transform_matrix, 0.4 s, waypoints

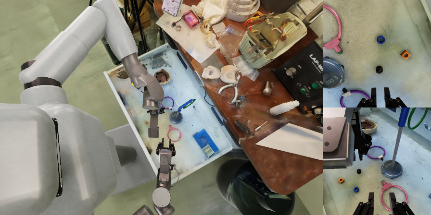R 280 -26 110, 37 78 -50, 91 -42 0, 26. L 283 135 58, 0 -1 -100, -93 37 -1, 13. Camera 244 -56 924, 8 23 -97, 94 -34 0
right matrix: 0.210 0.906 0.367 0.280 0.458 -0.423 0.782 -0.026 0.864 0.003 -0.504 0.110; gripper: 0.026
left matrix: -0.370 -0.929 0.002 0.283 -0.929 0.370 -0.010 0.135 0.008 -0.006 -1.000 0.058; gripper: 0.013

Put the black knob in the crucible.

right matrix: 0.215 0.907 0.361 0.281 0.466 -0.420 0.779 -0.026 0.858 0.001 -0.513 0.110
left matrix: -0.373 -0.928 0.001 0.281 -0.928 0.372 -0.011 0.131 0.010 -0.005 -1.000 0.057
